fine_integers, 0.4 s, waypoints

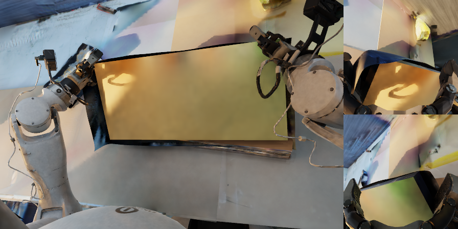R 554 -220 265, 88 32 -35, -1 -72 -70, 120. L 532 284 271, 89 -32 -32, 2 -68 74, 120. Camera 152 -192 754, 36 36 -86, 13 -93 -33
55377,-21961,26511,-20934,5169,-12456,12020,53200,28381,27066,20390,5728,12398,12020

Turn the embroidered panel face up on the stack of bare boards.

54030,-20248,31701,-20586,4789,-12272,12020,51634,27077,32094,20196,5260,12234,12020
